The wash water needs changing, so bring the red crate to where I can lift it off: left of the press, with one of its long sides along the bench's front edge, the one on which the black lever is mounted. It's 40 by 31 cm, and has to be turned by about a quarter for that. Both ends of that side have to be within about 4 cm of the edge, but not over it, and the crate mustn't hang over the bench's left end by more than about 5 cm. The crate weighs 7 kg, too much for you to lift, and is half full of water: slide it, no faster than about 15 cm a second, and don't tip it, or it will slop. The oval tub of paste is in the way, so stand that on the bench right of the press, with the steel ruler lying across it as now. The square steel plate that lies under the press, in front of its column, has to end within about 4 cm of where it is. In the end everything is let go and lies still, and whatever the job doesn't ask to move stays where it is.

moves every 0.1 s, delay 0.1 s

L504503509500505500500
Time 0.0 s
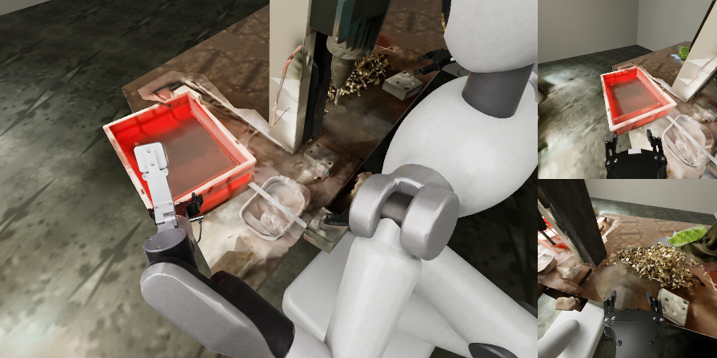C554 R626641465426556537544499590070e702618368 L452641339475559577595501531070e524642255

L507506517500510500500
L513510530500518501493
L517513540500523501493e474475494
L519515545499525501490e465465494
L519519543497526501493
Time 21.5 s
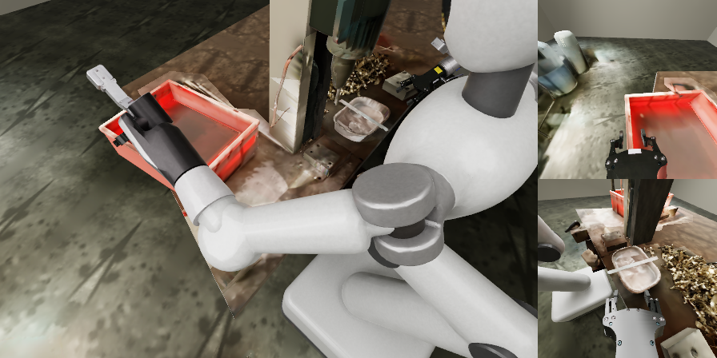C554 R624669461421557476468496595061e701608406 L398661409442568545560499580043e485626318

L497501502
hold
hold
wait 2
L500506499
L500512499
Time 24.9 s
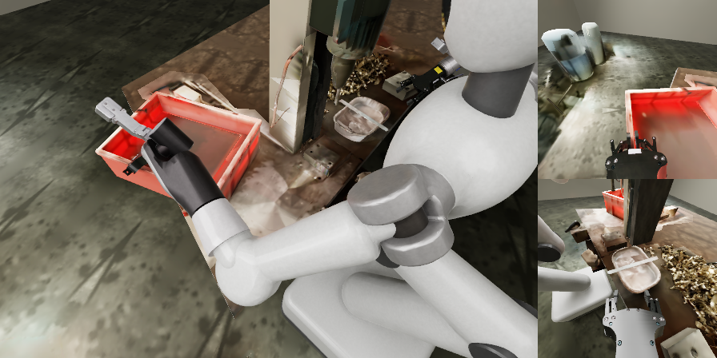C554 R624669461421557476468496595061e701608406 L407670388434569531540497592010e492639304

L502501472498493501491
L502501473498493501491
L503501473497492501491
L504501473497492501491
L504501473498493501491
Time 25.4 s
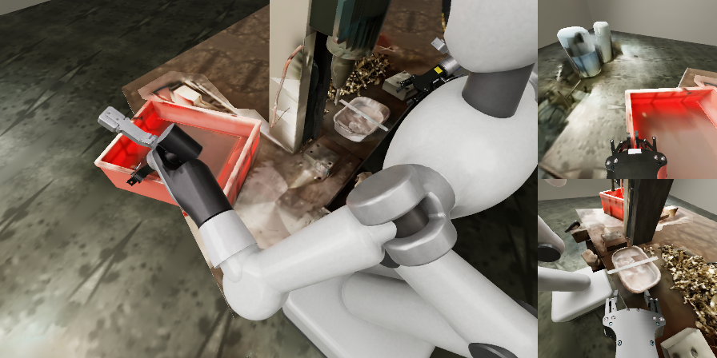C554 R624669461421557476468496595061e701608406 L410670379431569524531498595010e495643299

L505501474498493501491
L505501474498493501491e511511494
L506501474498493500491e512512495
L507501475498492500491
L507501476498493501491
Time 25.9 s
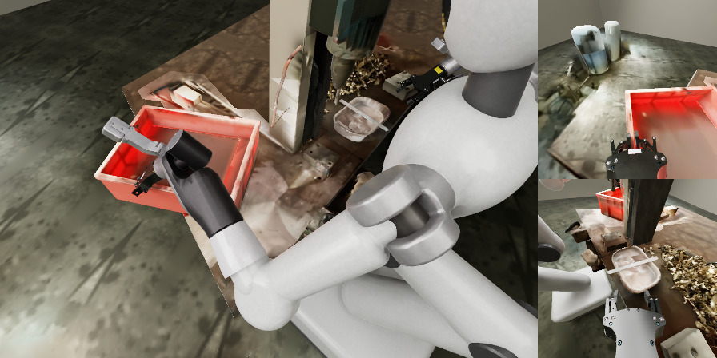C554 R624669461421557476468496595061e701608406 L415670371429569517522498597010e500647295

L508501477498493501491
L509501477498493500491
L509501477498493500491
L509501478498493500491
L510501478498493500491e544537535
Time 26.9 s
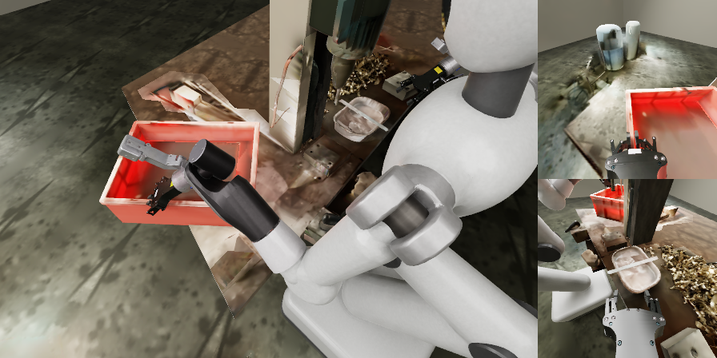C554 R624669461421557476468496595061e701608406 L426669355427568503504499600010e524664309

L513502481499493499491
L512502482499494500491
L510502483499495500491
L506502487499496500491
L502502490498497499491
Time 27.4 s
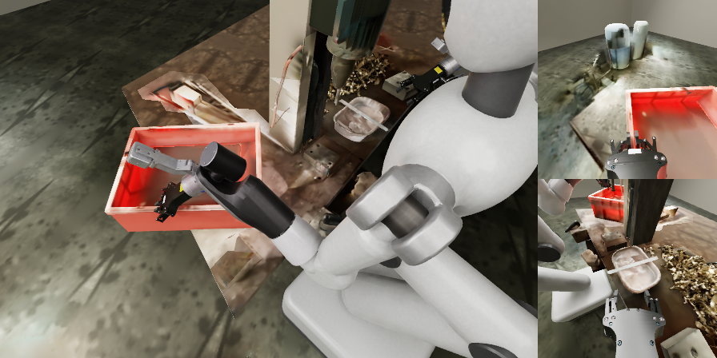C554 R624669461421557476468496595061e701608406 L431669351427568500498498600010e533666315

L500502491498498499491
L499502492
L499502492498498500491
L499502492498498500491
L499502492
L499502492
L499502492498498500529
L499502492498498500529
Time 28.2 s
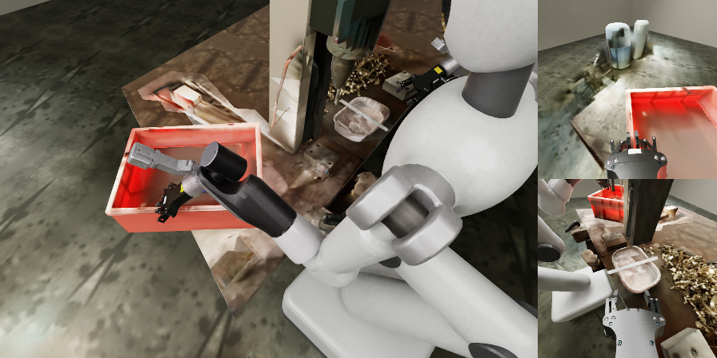C554 R624669461421557476468496595061e701608406 L432669350427568499497499600015e534666316

L500502494499498500523
L500500500500500500507
hold
hold
hold
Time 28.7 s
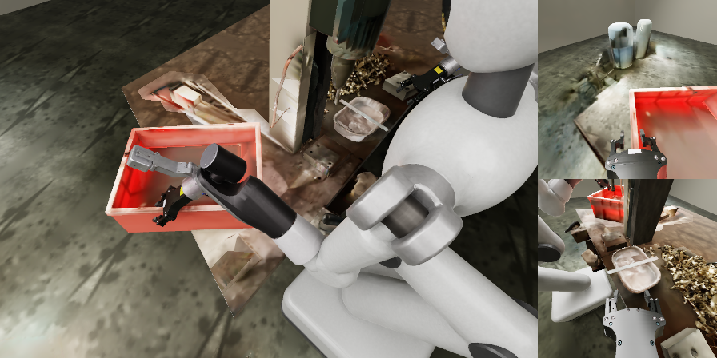C554 R624669461421557476468496595061e701608406 L432670349427569497496500600038e533666314

hold
L496492500500504501500
L491484500500508502500
L487478499501511503500
L485477500501514503500
L483484499498518501500
L482492500496521499500
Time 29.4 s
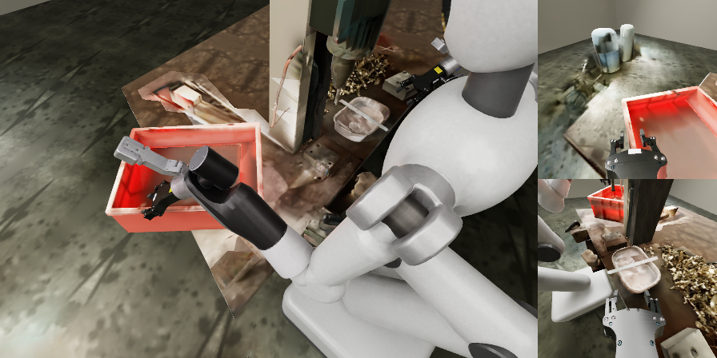C554 R624669461421557476468496595061e701608406 L426662351428567516521498598038e522661301

L481497501495523498500e455458427
L482499501494524498500e458448432
L481500498493524498500
L481501500494524498500
L481501501493524498500e467423464
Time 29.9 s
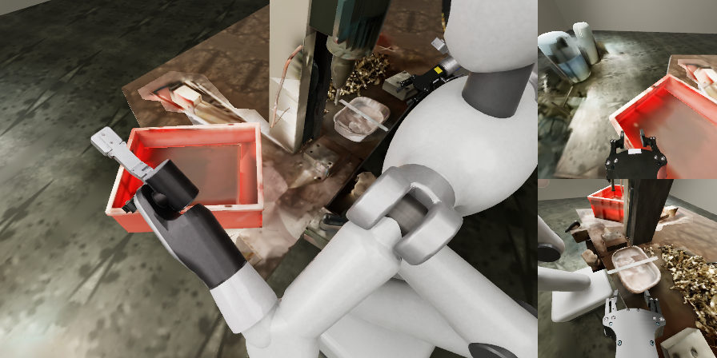C554 R624669461421557476468496595061e701608406 L418661355445572542562502579038e501638274

L481499501491525498500e467421479
L478498497488523499500e471441501
L478496500488523498500
L479494504488522499500
L480493507488523500500
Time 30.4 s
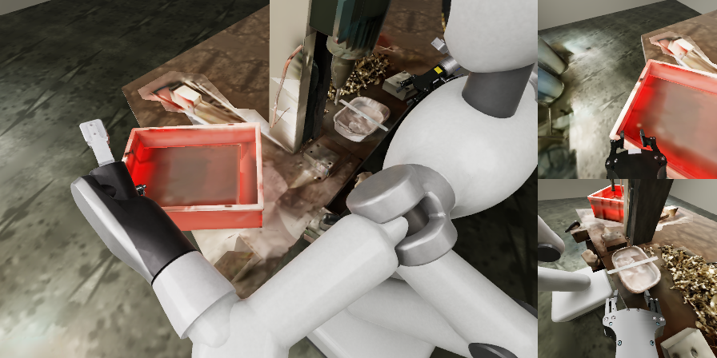C554 R624669461421557476468496595061e701608406 L410663357468583546589510544038e488614273

L482493510487523500500
L482493511488522501500
L484494512490520503500
L486496510490518503500
L491501508493513502500
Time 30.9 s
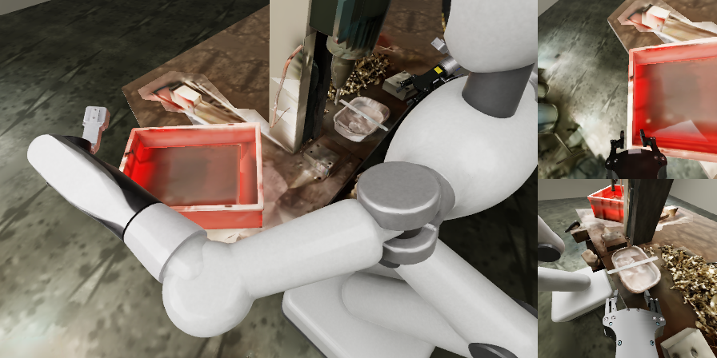C554 R624669461421557476468496595061e701608406 L402662360481592535598519503038e480607290

L495505507496508502500
L498506502498504501500
L501502502
hold
hold
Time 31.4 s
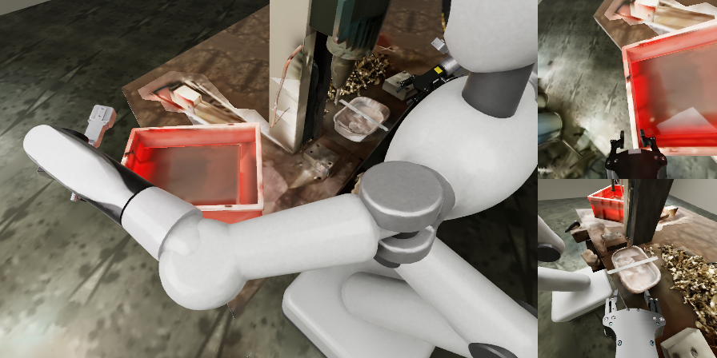C554 R624669461421557476468496595061e701608406 L400664361482592534598521495038e479606297

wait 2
L501507501
L500514501
L500521502
L500523502
L502520498499501500493
L502515495499500500493
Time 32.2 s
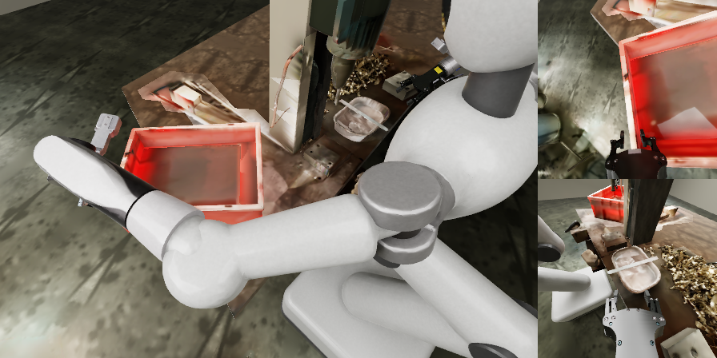C554 R624669461421557476468496595061e701608406 L401672362482593533598521494037e479609297

L504508492500499499487
L506504489500499499491
L508502486500498499494e503494479
L511501484500496498500e504493476
L515502479498495497500
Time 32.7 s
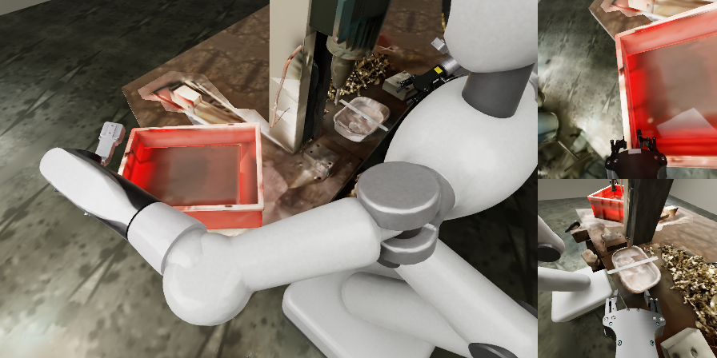C554 R624669461421557476468496595061e701608406 L403674357482592534598520498026e480609290

L517504479498495497500
L517505479499496496500
L518505479499496496500
L518505479498495496500
L519506480498494496500
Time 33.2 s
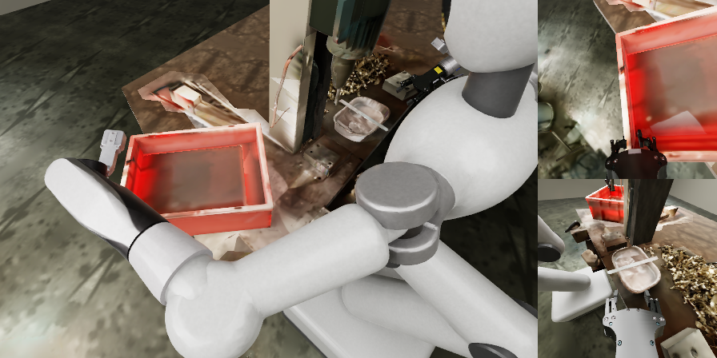C554 R624669461421557476468496595061e701608406 L410673349482593532598516506026e483607279

L520506481499494495500
L521506481499495495500
L521506481499495495500
L522506481499495495500
L522506482498495495500
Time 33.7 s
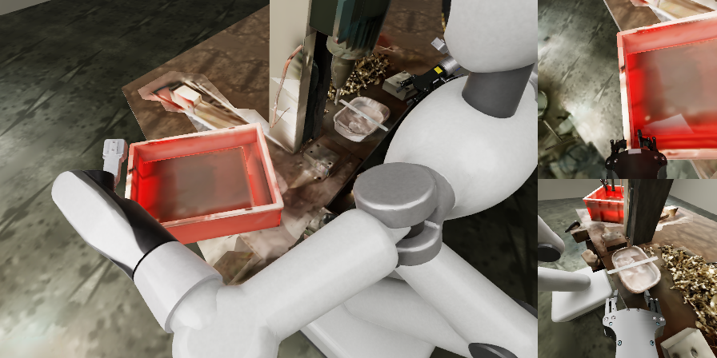C554 R624669461421557476468496595061e701608406 L417673342484594531598512516026e487605270

L523506483498495495500
L523506484499495495500
L524507484499495495500
L525507485499495495500
L527507486498495495500
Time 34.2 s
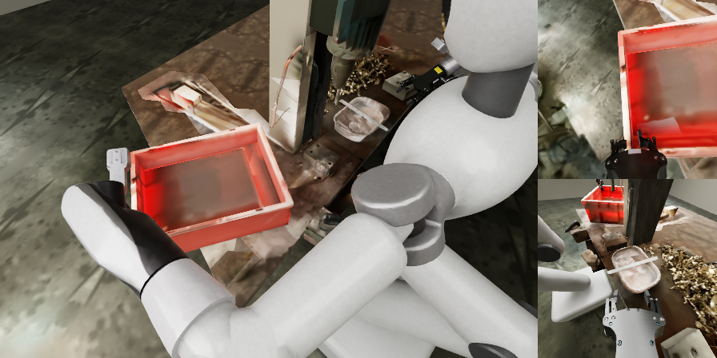C554 R624669461421557476468496595061e701608406 L426673334485594530596507526026e492600262

L527507486498495494500
L528507487499495494500
L529507488499495494500
L530507488499495494500
L530507489499496494500
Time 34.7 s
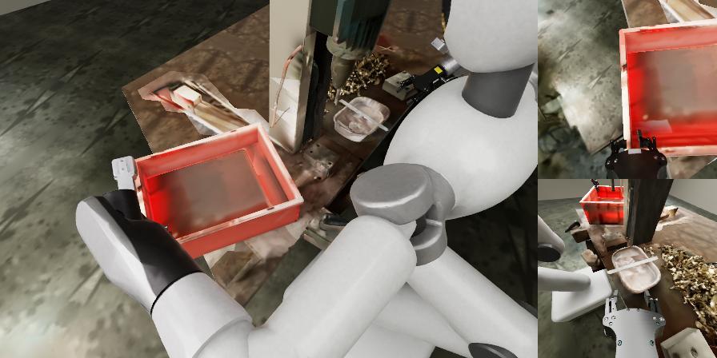C554 R624669461421557476468496595061e701608406 L435673329486595528593503537026e497595255

L530507489498496493500
L531507490498495493500
L532507491499495493500
L533507492499496493500
L533506493499496493500
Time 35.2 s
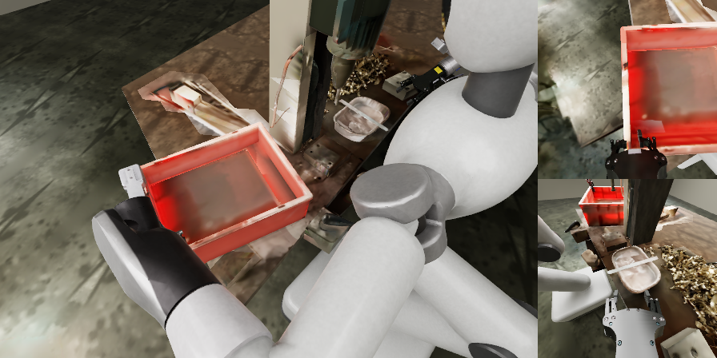C554 R624669461421557476468496595061e701608406 L443673324488596527589499545026e502590251

L534506494499496493500e510484495
L534506495499496493500e509483496
L534507495499496493500
L534506496500496493500
L535506497500497492500
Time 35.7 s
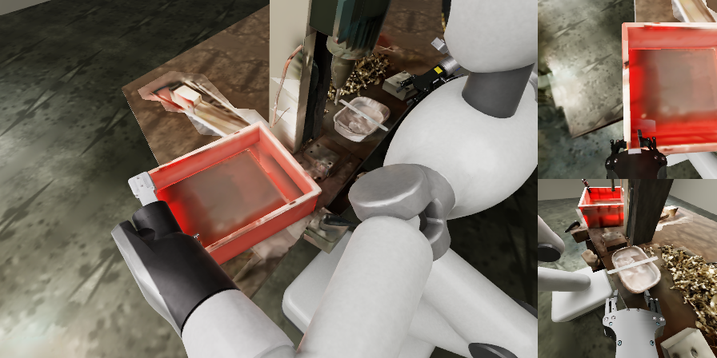C554 R624669461421557476468496595061e701608406 L455673320490596525584494555026e508583247

L536505499500497492500
L536504500501496493500
L537504502501496493500e509484499
L536503503501497493500e507484500
L536503503501497492500
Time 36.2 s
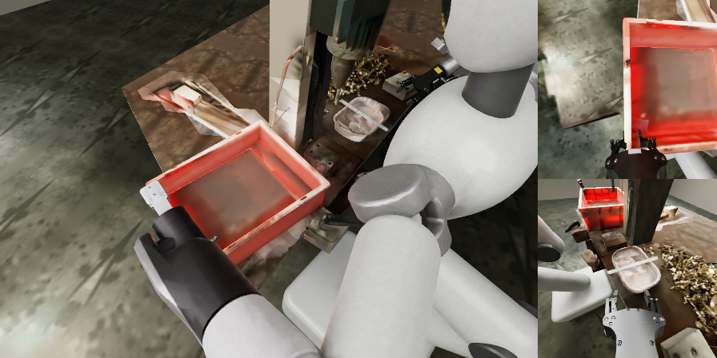C554 R624669461421557476468496595061e701608406 L464674318493597524578490562026e512578246

L536503505501497492500
L536503506502497493500
L537503507502497493500
L538502507502497492500
L537502508502497492500
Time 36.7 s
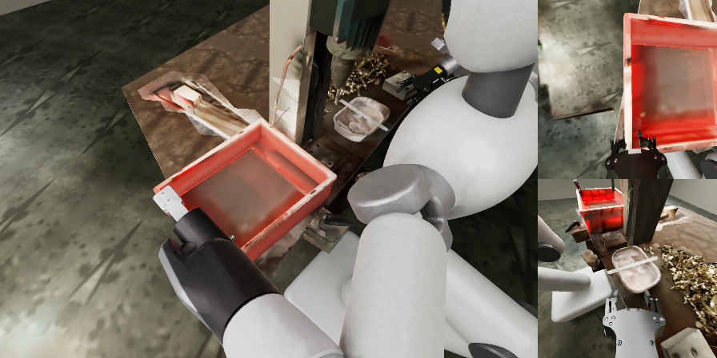C554 R624669461421557476468496595061e701608406 L475674317496597524572486568026e517573245

L536502509502497493507
L536502509502497493500
L537501510503497492500
L534501510503498493500
L531501509502498494500
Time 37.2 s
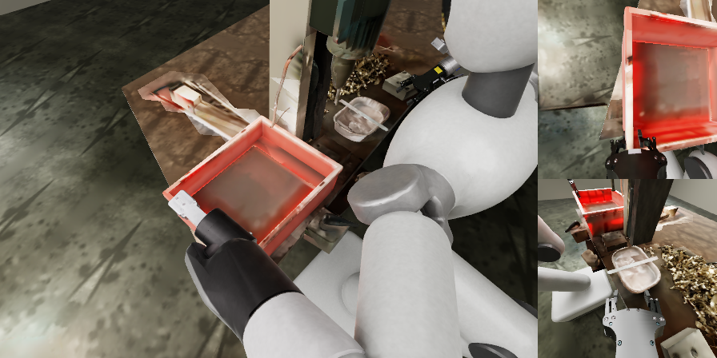C554 R624669461421557476468496595061e701608406 L486674318500597525565481574026e520570244

L523500508502499495500
L518500507502501495500e500504498
L515501507502502496500e500505498
L514501507502502496500
L514501507502502496500
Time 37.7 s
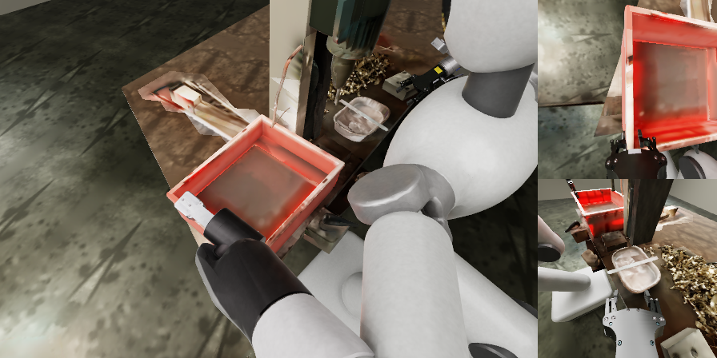C554 R624669461421557476468496595061e701608406 L489674319501597526562479575026e521570244

L514501507502502496500
L514501507502502496500
L514501507502502496500
L507500504501501497514
L500500501500500499505
L494491500
L488483498500500502500
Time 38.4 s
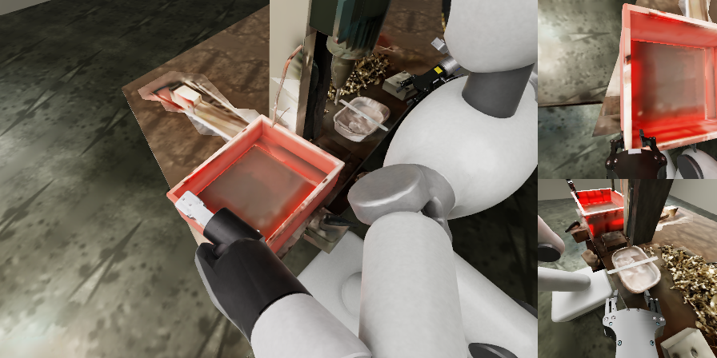C554 R624669461421557476468496595061e701608406 L490673319503597526562478575033e522570243

L484474499502500505504
L484469500503499505505
L474470501505500509514e518518486
L464471502507502513512
L460474503509503514522
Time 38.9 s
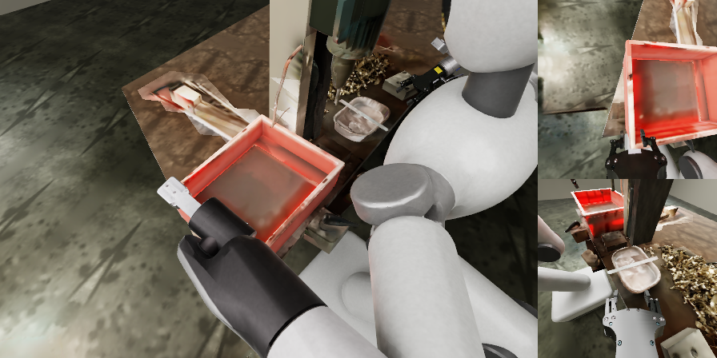C554 R624669461421557476468496595061e701608406 L479659319491594532566482573045e529575239

L456477503510504516517
L465482502508503513518
L473486502507502509510
L486493500504501504506
L495497499e501507499
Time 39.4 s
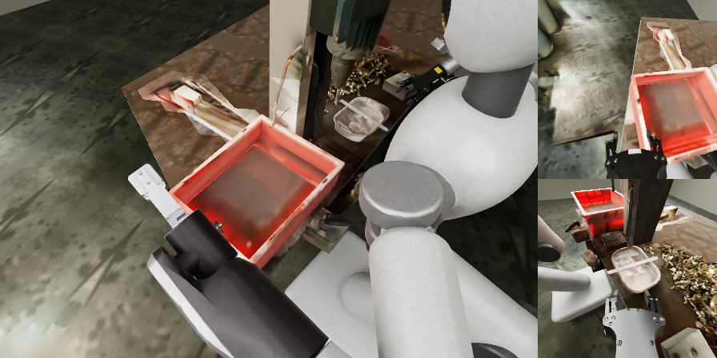C554 R624669461421557476468496595061e701608406 L463652321476586545573486567069e532587235

hold
hold
hold
hold
hold
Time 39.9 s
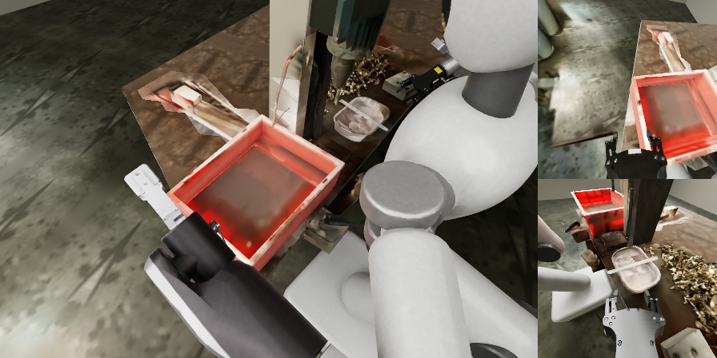C554 R624669461421557476468496595061e701608406 L463651320476586545573486567069e532588235

hold
hold
hold
hold
hold
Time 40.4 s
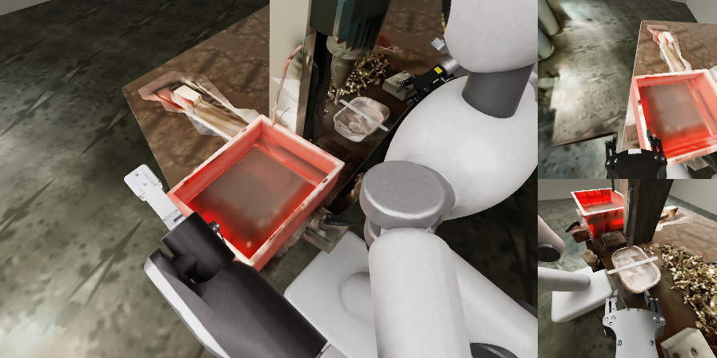C554 R624669461421557476468496595061e701608406 L463651320476586545573486567069e532588235

hold
hold
hold
hold
hold
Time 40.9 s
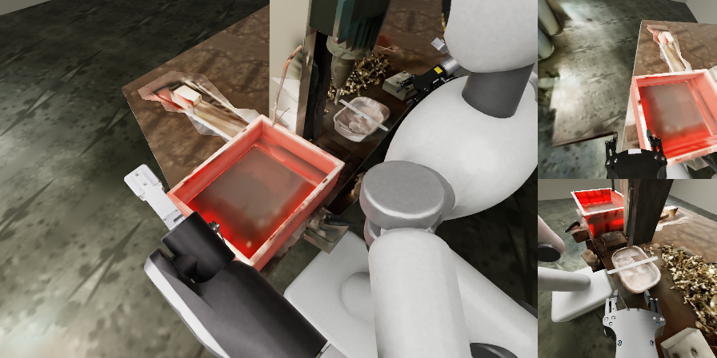C554 R624669461421557476468496595061e701608406 L463651320476586545573486567069e532589235

done
